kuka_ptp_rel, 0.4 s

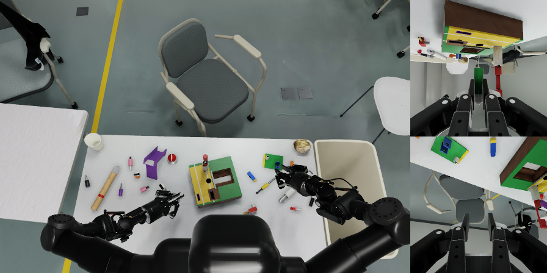R joints 107 -58 -60 108 -76 -13 -3, 392 -252 261, 58 38 -72, -55 83 -1, 30. L joints -40 56 9 -108 130 22 13, 282 154 167, 57 -69 -45, 77 64 1, 13. Camera 28 29 1372, 41 3 -91, 6 -100 0

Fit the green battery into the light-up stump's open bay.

R: GRIP(30.0)
L: PTP_REL {A1 -2.96, A2 -2.37, A3 -3.18, A4 4.66, A5 -4.93, A6 3.23, A7 -3.87}
L: GRIP(0.0)
